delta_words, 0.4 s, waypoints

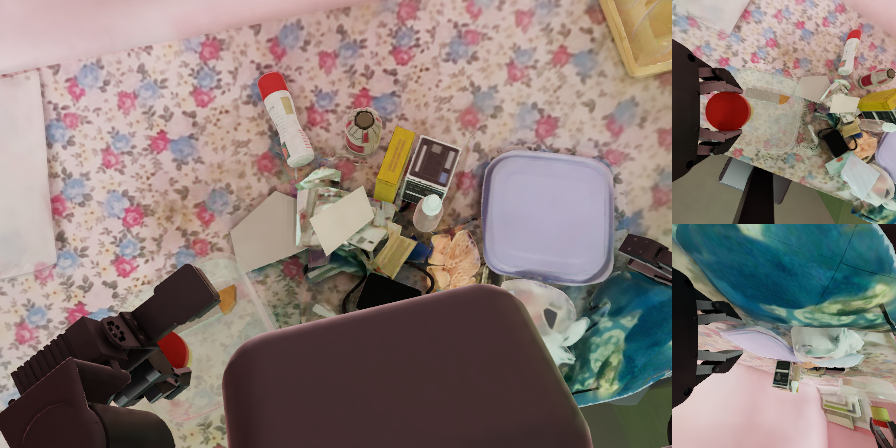R 387 1034 228, -68 52 53, -48 -85 21, 40. L -196 942 90, 17 97 14, 60 1 -80, 55. Camera 1088, 0 97 25, 100 0 0

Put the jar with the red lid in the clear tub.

R right 0 tipaway 0 close 1 L down 36 near 2 tipaway 0 close 41
